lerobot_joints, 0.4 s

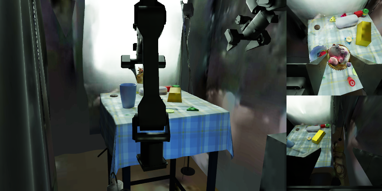R joints 0 70 72 -45 0 1, 348 -250 269, 75 0 -67, -1 -100 -1, 86. L joints -14 109 93 -40 -1 -1, 478 137 156, 55 -11 -83, -21 -98 -1, 52. Camera -508 422 308, 93 -27 -24, -28 -96 0
{"right_j1.pos": 0.1, "right_j2.pos": 69.7, "right_j3.pos": 72.2, "right_j4.pos": -44.5, "right_j5.pos": 0.1, "right_j6.pos": 1.2, "right_grip.pos": 100, "left_j1.pos": -13.8, "left_j2.pos": 108.7, "left_j3.pos": 93.3, "left_j4.pos": -40.4, "left_j5.pos": -1.2, "left_j6.pos": -1.0, "left_grip.pos": 61}

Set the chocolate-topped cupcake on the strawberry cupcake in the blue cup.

{"right_j1.pos": 0.1, "right_j2.pos": 69.7, "right_j3.pos": 72.2, "right_j4.pos": -44.5, "right_j5.pos": 0.1, "right_j6.pos": 1.2, "right_grip.pos": 100, "left_j1.pos": -5.9, "left_j2.pos": 111.6, "left_j3.pos": 107.3, "left_j4.pos": -51.6, "left_j5.pos": -0.4, "left_j6.pos": 0.3, "left_grip.pos": 13}
